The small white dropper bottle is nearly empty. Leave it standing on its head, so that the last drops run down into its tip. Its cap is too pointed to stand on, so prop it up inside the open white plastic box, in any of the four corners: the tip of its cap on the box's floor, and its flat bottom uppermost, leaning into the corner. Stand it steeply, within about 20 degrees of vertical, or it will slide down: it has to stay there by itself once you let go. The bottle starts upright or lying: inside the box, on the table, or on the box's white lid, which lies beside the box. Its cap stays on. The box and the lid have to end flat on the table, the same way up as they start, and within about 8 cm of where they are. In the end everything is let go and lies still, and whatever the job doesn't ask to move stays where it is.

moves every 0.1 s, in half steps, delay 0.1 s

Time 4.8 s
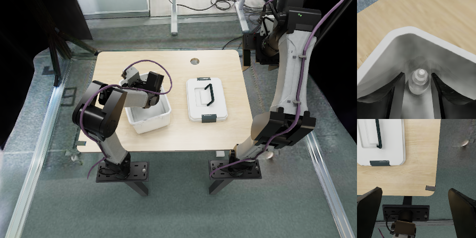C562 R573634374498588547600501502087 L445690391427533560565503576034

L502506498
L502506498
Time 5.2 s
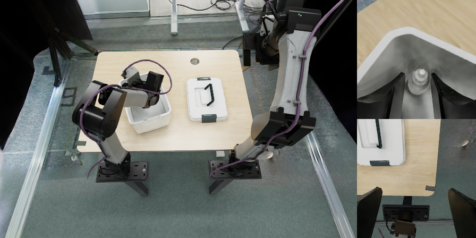C562 R573634374498588547600501502087 L445690391428533561565503576034

L500504496
L500504496
L500504496498500500476
L500504496498500500476
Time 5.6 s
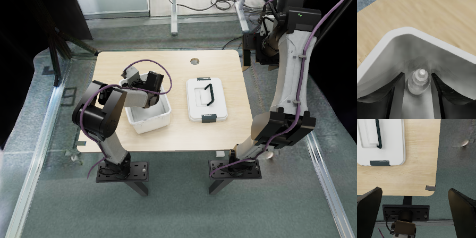C562 R573634374498588547600501502087 L446690391428534561565502576026

L499504494498500500485
L497504494498500500485
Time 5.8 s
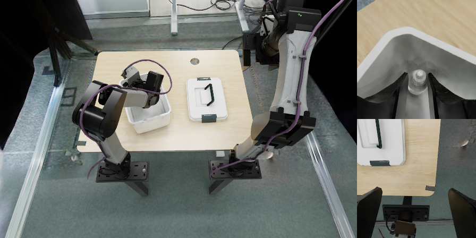C562 R573634374498588547600501502087 L445690391428534561565502576025

L497504494498500500485
L497504494
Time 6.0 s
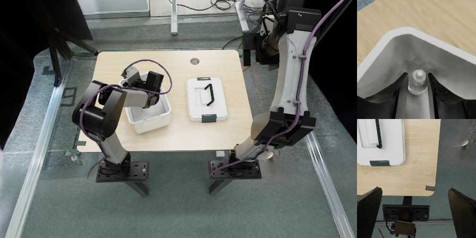C562 R573634374498588547600501502087 L445690391428534561565502576025

L497504494
L499504494
L499504494
L497504494
L497504494
L497504494
L497504494
L499504494
L499502494498500500514
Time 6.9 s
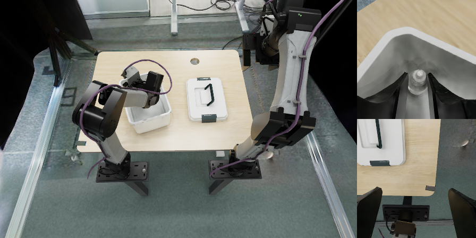C562 R573634374498588547600501502087 L445690391428534561565502576025

L497504494498500500507
L497504494
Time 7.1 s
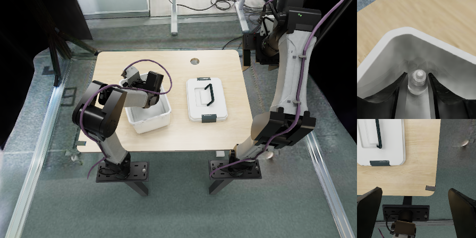C562 R573634374498588547600501502087 L446690391428534561566502576035

L497502494
L497502494
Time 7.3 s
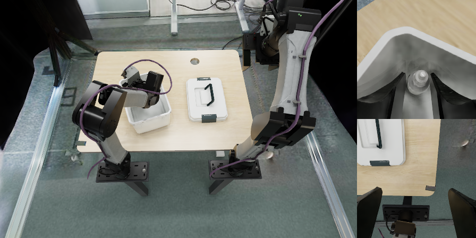C562 R573634374498588547600501502087 L446690391429534561566502575032

L497502494
L497502494
L497496494
L498490496
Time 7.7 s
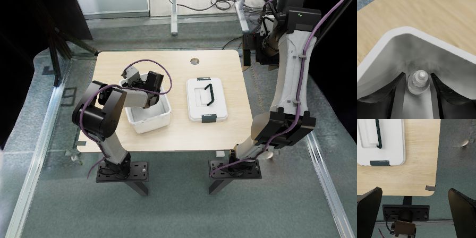C562 R573634374498588547600501502087 L446690391429534561566502575032

L498492496
L498492498
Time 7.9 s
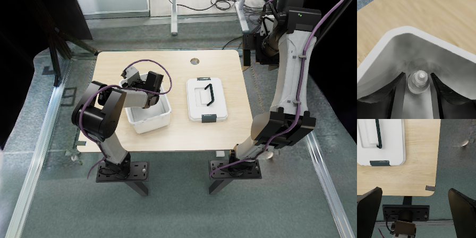C562 R573634374498588547600501502087 L446690391429535561566503575032

L500492500
L500492500
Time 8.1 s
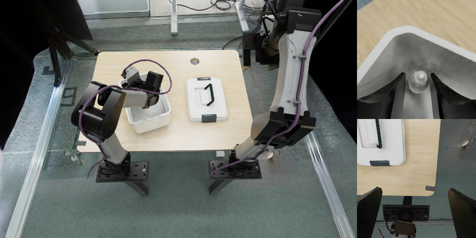C562 R573634374498588547600501502087 L446690391429535561566503575032

L500492500500498500478
L500492500502498500478
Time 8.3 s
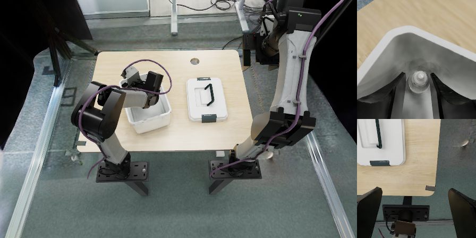C562 R573634374498588547600501502087 L445690390429535561566503575025

L500494502502498500486
L500494504502498500491
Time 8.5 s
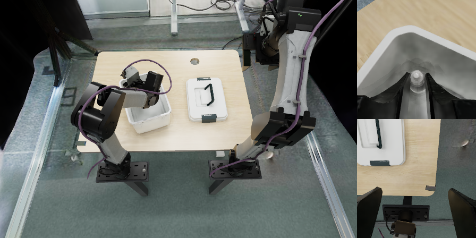C562 R573634374498588547600501502087 L445690390429535561566503575020

L500494504502498500491
L500494504502498500491
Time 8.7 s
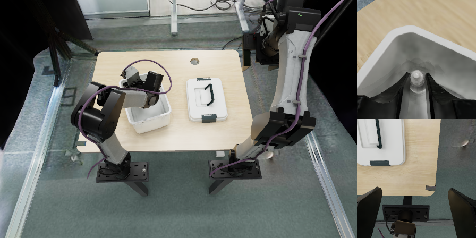C562 R573634374498588547600501502087 L445690390429535561566504575020

L500494504
L500494504
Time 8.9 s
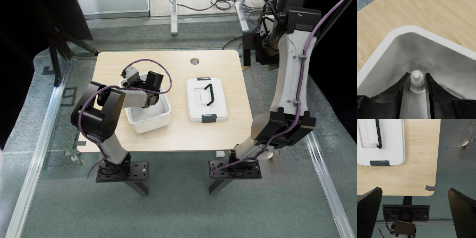C562 R573634374498588547600501502087 L445690390429536560566504575020

L501494506
L501494506
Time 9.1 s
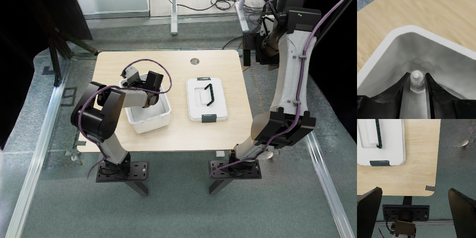C562 R573634374498588547600501502087 L445690390429536560566504575020

L501494506
L501494506
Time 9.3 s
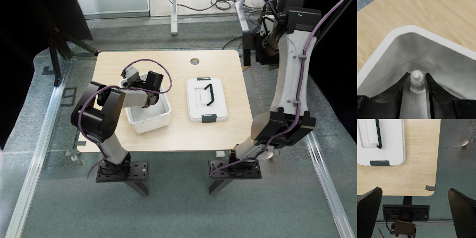C562 R573634374498588547600501502087 L445690390429536560566504575020

L501494506
L501494506
L501494506
L500496504
L500496504
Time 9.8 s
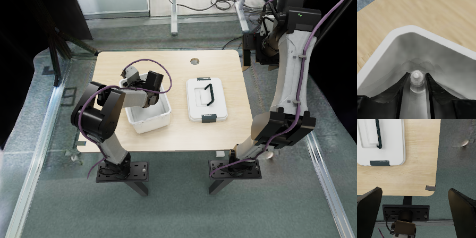C562 R573634374498588547600501502087 L445690390429536560566504575020

L500496504
L500496504
L500496502
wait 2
L504490498504502500490
L510482495508504499490
L519470488512508497490
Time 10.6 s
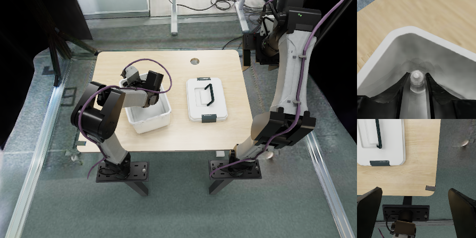C562 R573634374498588547600501502087 L445690390429536560566504575020

L523456482515510493490
L532440475521514486490
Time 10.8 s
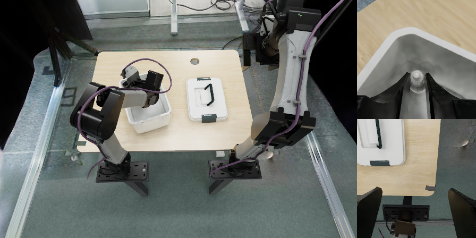C562 R573634374498588547600501502087 L446688390429535561566502575020

L536436471523516482490
L529440465517518468490
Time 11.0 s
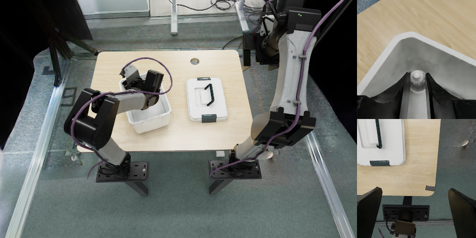C562 R573634374498588547600501502087 L449680389433532567569492572020

L523450464510518457490
L515460463503514448490
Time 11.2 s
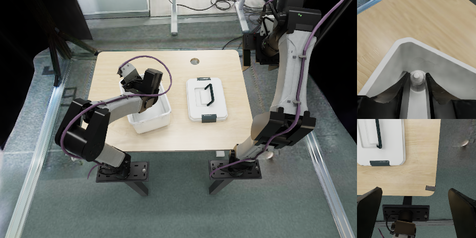C562 R573634374498588547600501502087 L451674387439533572570481568020

L509472463495512442490
L503474468490506435490
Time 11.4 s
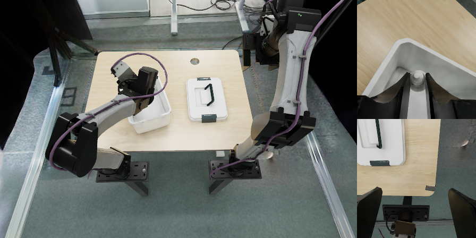C562 R573634374498588547600501502087 L450670385445540573569471567020

L504466472490502429490
L502458480489496421490
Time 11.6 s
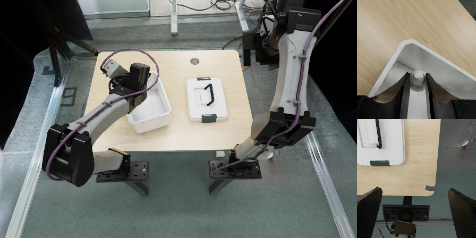C562 R573634374498588547600501502087 L448666384450548572562462568020

L501456486489492417490
L493458507487484415490
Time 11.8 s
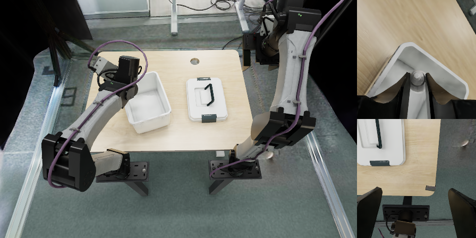C562 R573634374498588547600501502087 L446663384455555570554454570020

L488464525486480413490
L478488548481478417490
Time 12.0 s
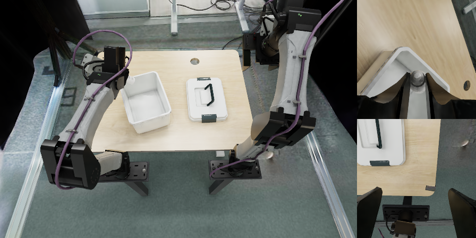C562 R573634374498588547600501502087 L441655387462565566534444575020

L469508559479478420490
L463536559475478424490
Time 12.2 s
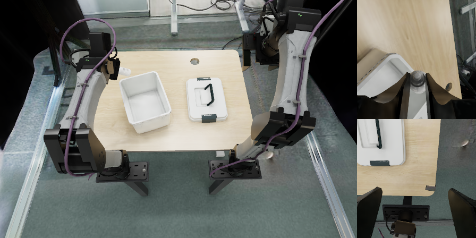C562 R573634374498588547600501502087 L437655391467572561521442579020

L459550558474480428490
L462572547470484432490
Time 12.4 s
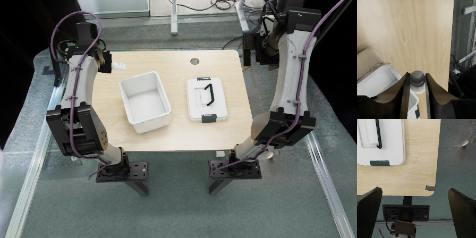C562 R573634374498588547600501502087 L428659399476582552501447585020

L463584539468486435490
L472600525466488437490
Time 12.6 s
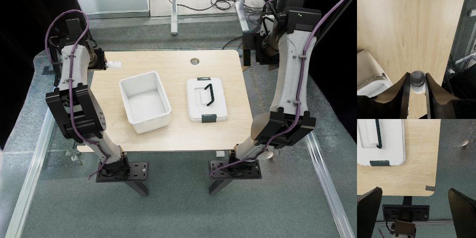C562 R573634374498588547600501502087 L422666403484589544489455588020

L477608514466490437490
L486616501467490439490
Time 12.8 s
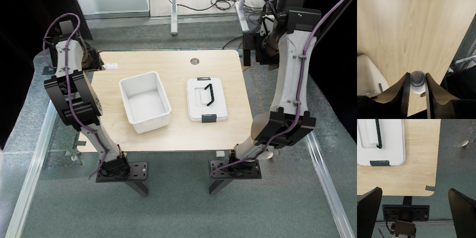C562 R573634374498588547600501502087 L418672406491592537481462590020

L492620495465490439490
L505612488467492445490
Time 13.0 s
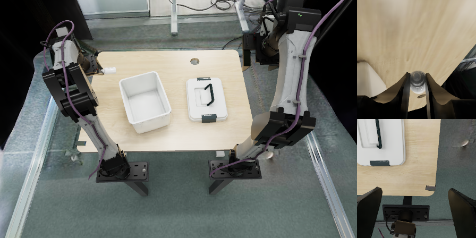C562 R573634374498588547600501502087 L414682407501596529474472592020

L515604485469494448490
L526574482476496460490
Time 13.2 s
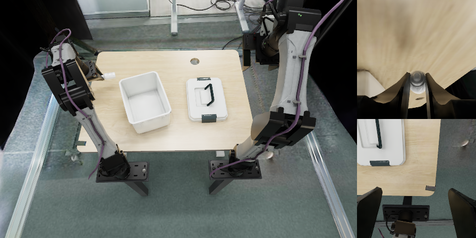C562 R573634374498588547600501502087 L411693407510597521469483593020

L531548483483498467490
L531520485490500475490
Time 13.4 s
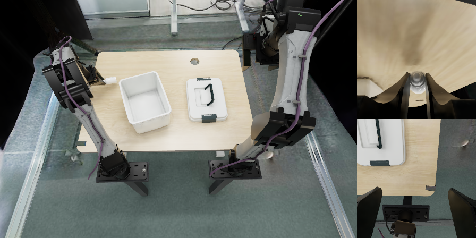C562 R573634374498588547600501502087 L411701406517597515467492594020

L529504487494500478490
L527500488494500480490
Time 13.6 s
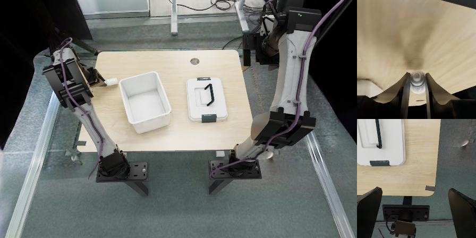C562 R573634374498588547600501502087 L411701406518597515467492594020

L527502486494500482490
L527502484494500482490
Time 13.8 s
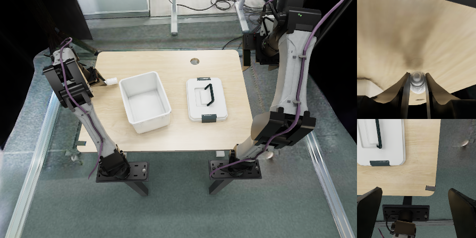C562 R573634374498588547600501502087 L411701406519597515466492594020

L527504484492500483490
L523504484493500485490
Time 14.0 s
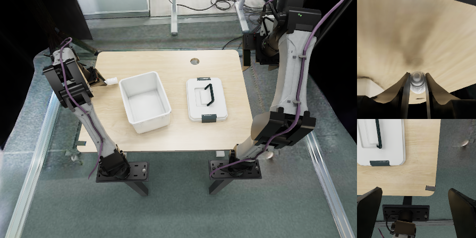C562 R573634374498588547600501502087 L412700406521597515466493594020

L519506486495500488490
L511502493497500492490
